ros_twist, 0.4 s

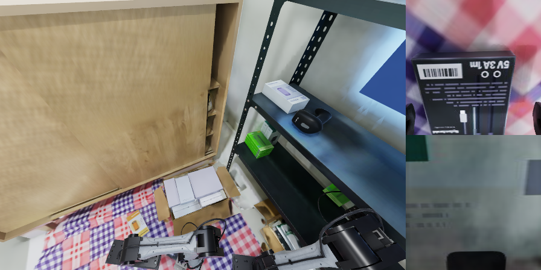R 216 -728 493, 50 -80 -34, -85 -53 0, 88. L 36 67 56, 0 2 -100, -95 31 1, 97. Camera -45 -4 1214, 67 4 -74, 10 -99 3

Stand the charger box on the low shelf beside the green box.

right_twist: {linear: {x: 0.000, y: -0.001, z: -0.006}, angular: {x: 0.00, y: 0.00, z: 0.01}}
right_gripper: {position: 0.081}
left_twist: {linear: {x: 0.006, y: -0.017, z: -0.030}, angular: {x: -0.05, y: -0.01, z: 0.05}}
left_gripper: {position: 0.098}
